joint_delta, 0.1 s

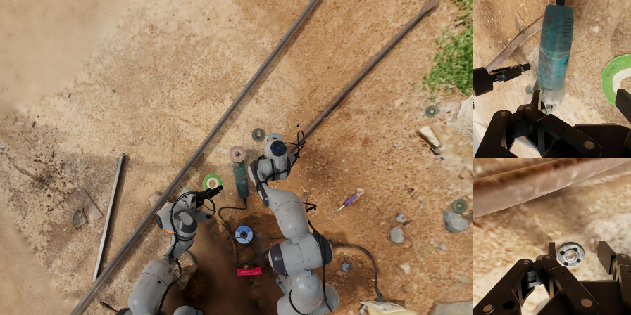R joints -6 39 -7 -103 9 142 -33, 637 -438 10, 1 1 -100, -23 97 1, 53. L joints 0 36 -33 -109 -65 155 36, 577 -123 108, 9 -77 -64, 10 64 -76, 88. Camera 609 -252 1548, 5 -2 -100, -39 -92 0

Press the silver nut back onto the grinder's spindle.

R501494499496498498500501 L328493611560709515311500
